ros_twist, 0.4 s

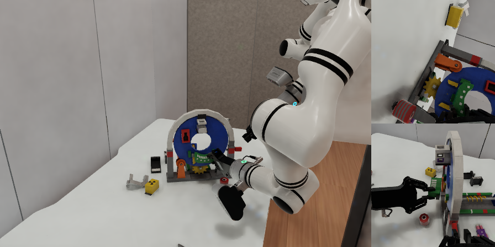R 218 -92 137, 62 33 -71, 45 -89 -2, 15. L 304 10 97, 69 -68 -24, 46 16 87, 18. Camera 117 763 515, 32 -88 -37, -94 -34 0

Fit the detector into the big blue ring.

right_twist: {linear: {x: 0.000, y: 0.000, z: 0.000}, angular: {x: 0.00, y: 0.00, z: 0.00}}
right_gripper: {position: 0.014}
left_twist: {linear: {x: 0.004, y: -0.007, z: 0.000}, angular: {x: -0.02, y: 0.00, z: 0.01}}
left_gripper: {position: 0.000}
